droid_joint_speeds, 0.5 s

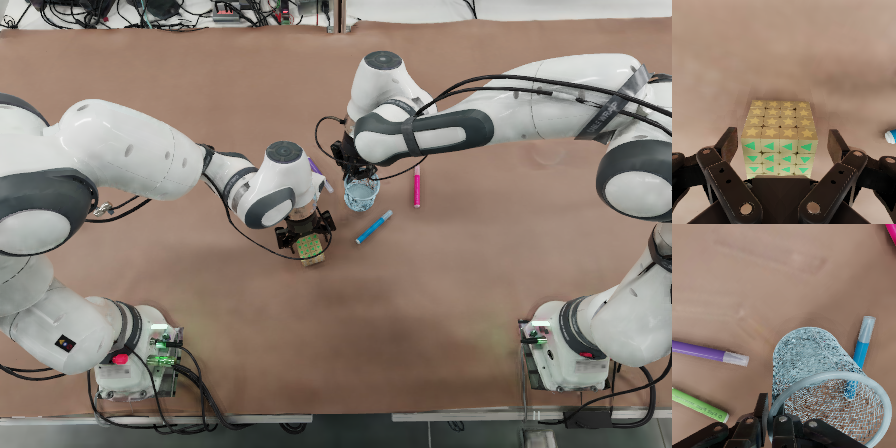R joints 29 27 22 -107 5 133 86, 369 -4 123, -20 17 -97, -63 -77 0, 6. L joints -33 18 -25 -137 -10 151 -68, 216 97 37, -25 -9 -97, 35 -94 0, 85. Camera -95 25 1038, 35 0 -94, -1 -100 -1

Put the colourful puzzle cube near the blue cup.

[0.02, 0.08, -0.02, 0.02, -0.02, 0.05, 0.00, 1.00, 0.00, 0.00, 0.00, 0.00, 0.00, 0.00, 0.00, 0.00]
